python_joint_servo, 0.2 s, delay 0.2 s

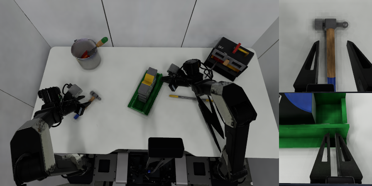R joints 21 126 -69 -15 36 -27, 425 -56 27, 34 77 -54, 91 -42 -2, 11. L joints 17 88 -36 6 -36 43, 290 321 56, 57 -42 -71, -59 -81 0, 43. Camera 8 42 824, 39 3 -92, 3 -100 -2
right.servo_j([0.374, 2.203, -1.209, -0.259, 0.635, -0.467])
right.gripper.move(0.011)
left.servo_j([0.297, 1.543, -0.635, 0.102, -0.626, 0.749])
left.gripper.move(0.043)

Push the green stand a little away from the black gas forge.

right.servo_j([0.397, 2.241, -1.309, -0.199, 0.642, -0.478])
left.gripper.move(0.044)
